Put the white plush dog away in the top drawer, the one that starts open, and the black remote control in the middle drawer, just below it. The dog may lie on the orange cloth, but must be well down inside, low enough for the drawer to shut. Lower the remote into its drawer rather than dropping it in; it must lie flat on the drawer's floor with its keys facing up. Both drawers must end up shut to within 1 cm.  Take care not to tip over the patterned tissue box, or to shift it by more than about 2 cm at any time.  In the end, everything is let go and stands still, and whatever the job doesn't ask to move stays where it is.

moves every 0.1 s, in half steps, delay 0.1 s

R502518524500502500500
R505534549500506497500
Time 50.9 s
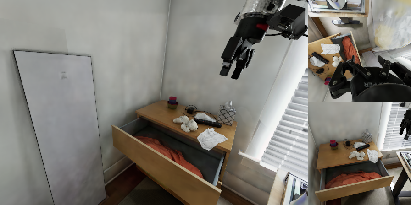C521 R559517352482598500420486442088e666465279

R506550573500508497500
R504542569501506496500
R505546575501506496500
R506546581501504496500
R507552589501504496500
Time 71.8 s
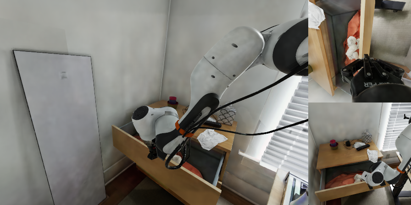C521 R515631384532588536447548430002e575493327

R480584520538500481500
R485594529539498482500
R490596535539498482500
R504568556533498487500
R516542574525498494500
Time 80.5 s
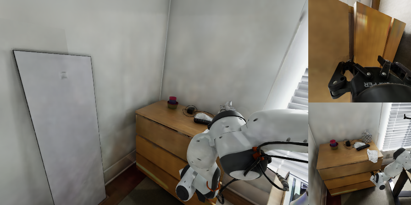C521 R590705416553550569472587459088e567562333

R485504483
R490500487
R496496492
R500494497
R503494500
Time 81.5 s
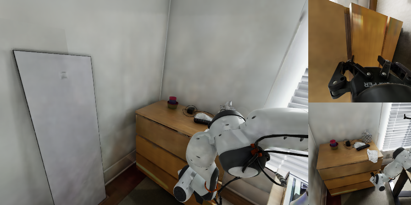C521 R587706415553550568469586461088e567562334

R502496497
hold
hold
hold
hold
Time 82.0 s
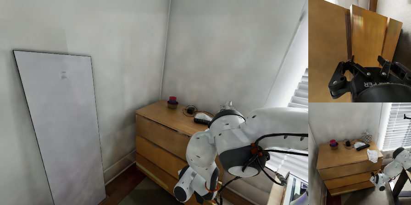C521 R588705414554550568469586461088e567561334

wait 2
R506502505
R514502511
R518504519
R520504526
R519510530e515506532
R523514533e518508539
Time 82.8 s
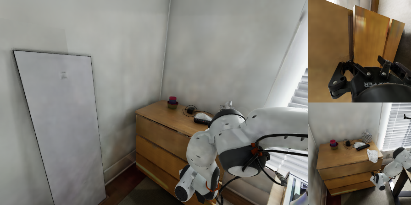C521 R590704416554549569471587461088e567561335

R524520534
R523524533
R512524524501502506500
R512524527e524516541
R514524531e527518544
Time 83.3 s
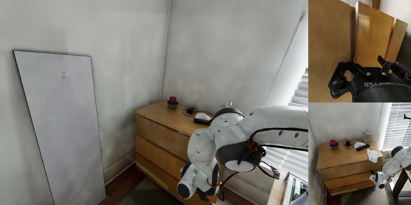C521 R593705419553550568471587459088e568561339

R518526532
R517526531
R512526527
R509530525
R507528523e527530531
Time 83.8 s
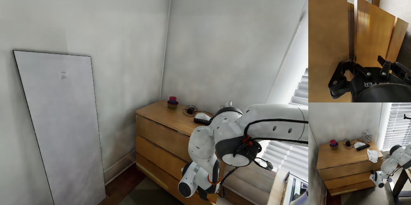C521 R595707421553551568470586459088e571562343

R505526519e525526530
R505526516
R503524512
R501522511
R503522510
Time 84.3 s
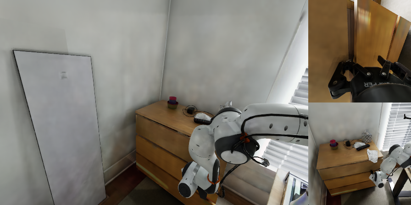C521 R595708422553550569471587459088e572562346

R503522510
R503522510
R501520508
R501520508
R502520507
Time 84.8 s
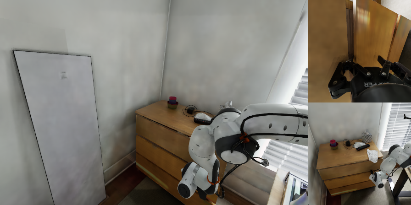C521 R595708422554548569471587461089e573563346

R502520507
R502520507
R502520507
R502520507
R497522500
R492524494
R489524489494500505500
R484524482492500507500e509498517
R475522473487500510500e507488521
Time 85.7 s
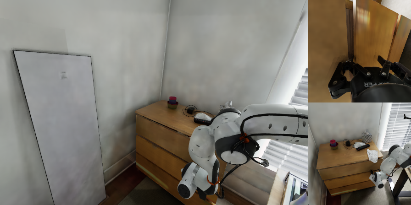C521 R595708422554548569471588462089e573563346

R468522463483500515500
R458522450474500520500
R446522435468500525500
R433518417458500531500
R421516400452500536500
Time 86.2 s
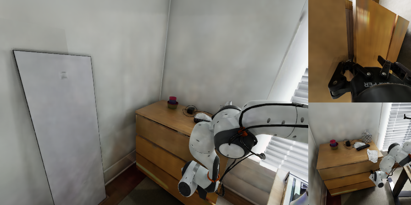C521 R594708421552553567467585458089e574559350

R410514384449498539500
R402512373448498541500e504420531
R413512387456498534500e506438525
R413512384458498531500
R414510382458500531500
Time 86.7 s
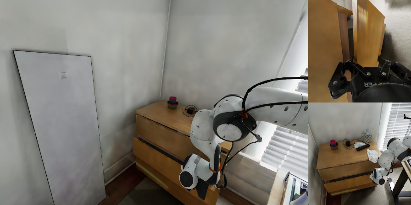C521 R585707410542573554455569443089e574548354

R500500500500500500500
R500500500500500500500
R508500509
R506502499
R502502497
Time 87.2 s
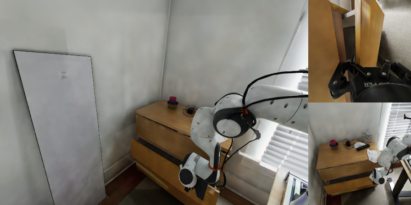C521 R581708408539576552452565440088e575547356

R502500497
R502500497
R502500497
R505500486496498499500
R506500477492498501500
R496500466486498505500
R486496456484498508500
R476492446483498509500
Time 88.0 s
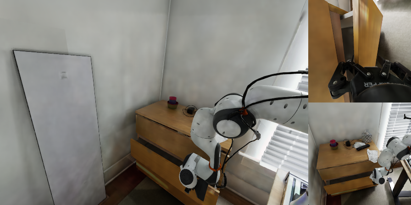C521 R581709407538578550452563439088e575547356

R465490435480498512500
R450488415476500514500
R438488401475500516500
R429488389479500514500
R426488384483500509500
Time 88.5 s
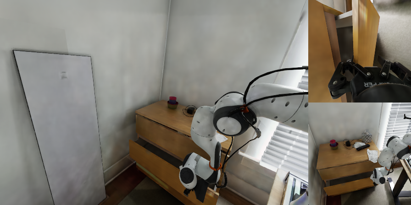C521 R577709401534582545450557435089e574545356

R424490383487500507500
R426490384491500505500
R428490388493500502500
R431490390
R433490394
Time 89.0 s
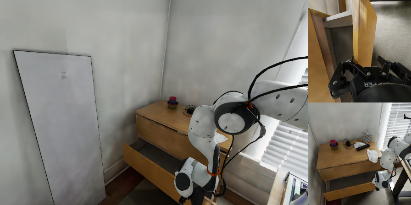C521 R565709386531586541448552432088e571542352

R434490396
R443490407
R451490416
R462490432
R472490445
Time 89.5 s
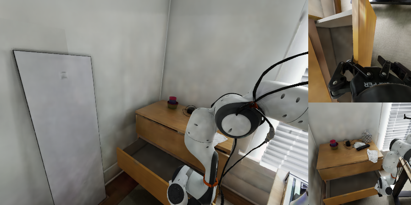C521 R554709371530586541447550432088e568542346

R482492461
R491492470
R494492478
R498492480
R496472479
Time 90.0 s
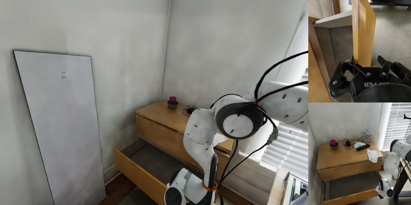C521 R551709367530587540447550432089e567541345

R496452479
R503410490493500499500
R513370500489498504500
R525338510485498506500
R529364508486498505500
R541358509484498505500
R545354507481498505500
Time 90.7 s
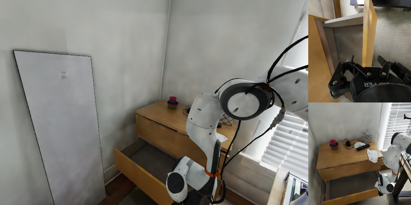C521 R550693371527589538444546431088e570526347

R547344508478496508500
R549330513477496510500
R542364505484496508500
R543362503484496508500
R541360499484496508500
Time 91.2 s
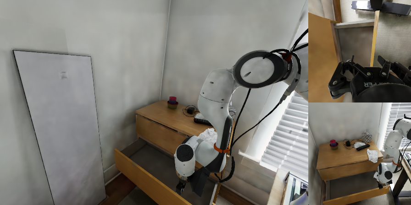C521 R555671377522593530442537428088e580504353

R540348498480496510500
R540334504479496511500
R543326506479496511500
R540366498485496509500
R539366495485496509500
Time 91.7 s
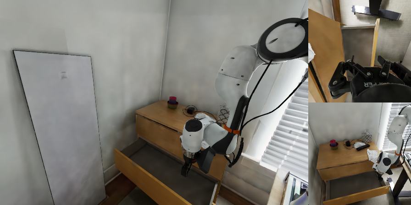C521 R559648382517596521440527425088e596485353

R539366492484496511500
R529396485485496509500
R528424487492494507500
R525456481496494502500
R518478474496496502500
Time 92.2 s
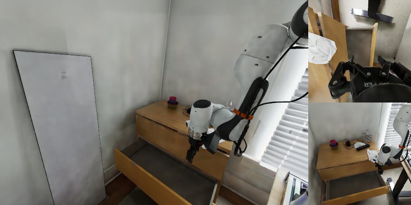C521 R563631386512598515439520423088e611472349

R510488475
R509488479
R507488485
R503488492
R502490497
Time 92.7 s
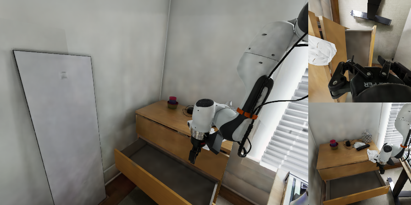C521 R564630382512598514440518422088e612471347

R500494500
hold
hold
R497504500
R497504500
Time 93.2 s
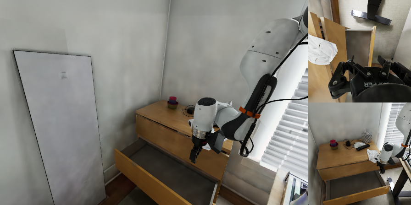C521 R564629382511598514440518422088e614469345

R497504500
R499504502
R499504502
R499504502
R499504502
R502456507
R506408512
R514366521
R532336527505496496500
R551338535506494492500
R564354542506494492500
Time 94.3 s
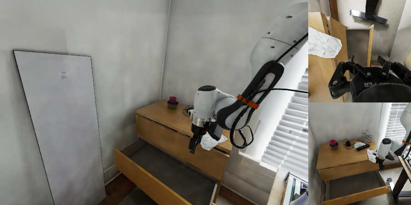C521 R562614386508599511439513422088e620463337

R571392553502492494500
R572426561501492496500
R564454560498492496500
R562476564495492496500
R557486567494492498500
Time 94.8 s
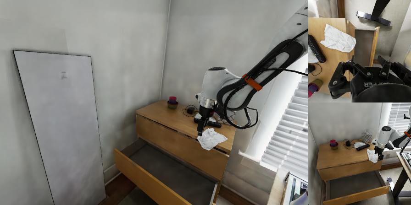C521 R572597398508599513443515419088e628457323

R554490577494492498500
R538492565494494498500
R534496570494492498500
R533500571491492498500
R539502581491492498500
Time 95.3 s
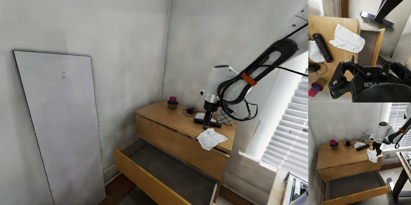C521 R582595410506599513446514417088e630458326

R532504570491494498500
R533506574491494498500
R535506575491492498500
R539504584491490498500
R532502570491492498500
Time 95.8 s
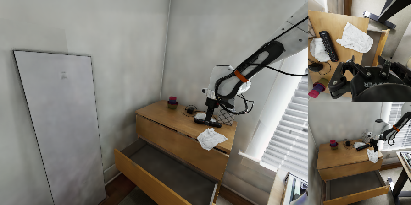C521 R590595423505599511450512414088e630459333

R533504574491492498500
R534504577491492498500
R538504585490492500500
R532504573491494498500
R533504574490494500500
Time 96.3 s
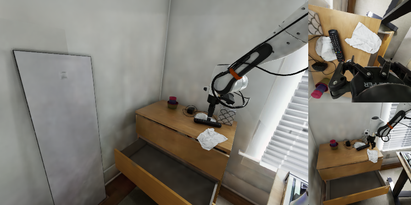C521 R597594436503600509454509412088e631462340

R534506577490492500500
R538504585490490500500
R531504575491492498500
R534506577491492498500
R534506580490492500500
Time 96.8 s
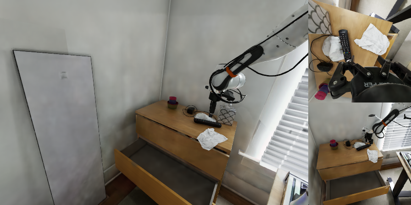C521 R605594449502600506458507409088e633466348

R536504584490492500500
R531504575492494501500
R527506569492494501500
R522506560493494499500
R518504555493494499500
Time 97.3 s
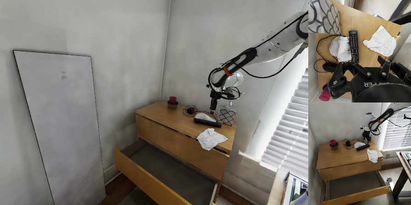C521 R612594461501600504462504408088e634471356

R514504547493496499500
R512502540493496499500
R510502533493496499500
R508502529493498499500
R506502525494498498500
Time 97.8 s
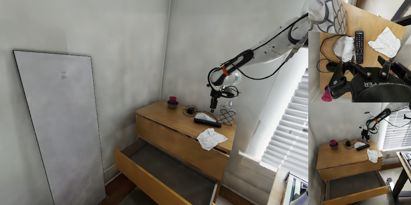C521 R616595468500600503464503407088e636474361

R506502525494498498500
R507502523494498498500
R505502519494498498500
R503502515494498498500
R500502510
